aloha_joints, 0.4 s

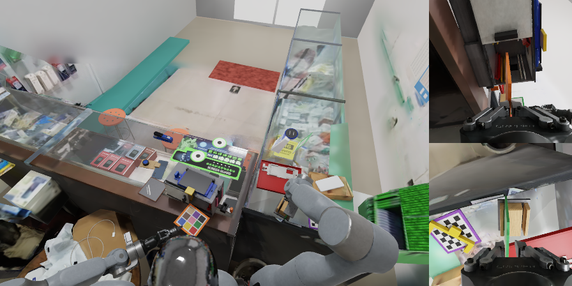R joints -74 -67 11 121 4 17 -25, 385 -459 162, 31 -24 -92, 62 78 0, 17. L joints 65 -3 24 -125 -130 3 33, 330 76 96, 48 -87 -9, -7 -14 99, 5. Camera -105 -49 1154, 67 -5 -74, -6 -100 1
[1.140, -0.053, 0.427, -2.179, -2.264, 0.049, 0.579, 0.05, -1.289, -1.165, 0.195, 2.117, 0.068, 0.292, -0.428, 0.17]

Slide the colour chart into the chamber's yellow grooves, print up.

[1.167, -0.158, 0.450, -2.117, -2.285, 0.029, 0.619, 0.00, -1.289, -1.165, 0.195, 2.117, 0.068, 0.292, -0.428, 0.18]
